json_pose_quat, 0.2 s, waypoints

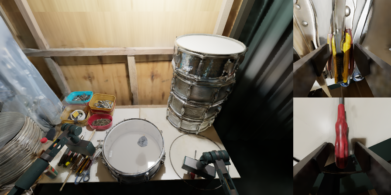R 402 -276 20, 15 -7 -99, -41 -91 0, 48. L 497 371 30, -4 -11 -99, -27 -96 12, 42. Base. Camera 106 0 834, 78 0 -63, 0 -100 0
{"right": {"position": [0.402, -0.276, 0.020], "rotation": [0.020, 0.975, -0.206, 0.084], "gripper": 0.048}, "left": {"position": [0.497, 0.371, 0.030], "rotation": [0.059, 0.989, -0.136, -0.012], "gripper": 0.042}, "base": [0.000, 0.000, 0.000]}

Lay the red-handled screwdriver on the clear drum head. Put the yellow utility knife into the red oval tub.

{"right": {"position": [0.402, -0.278, 0.016], "rotation": [0.021, 0.974, -0.208, 0.083], "gripper": 0.000}, "left": {"position": [0.497, 0.371, 0.028], "rotation": [0.058, 0.990, -0.132, -0.007], "gripper": 0.000}}
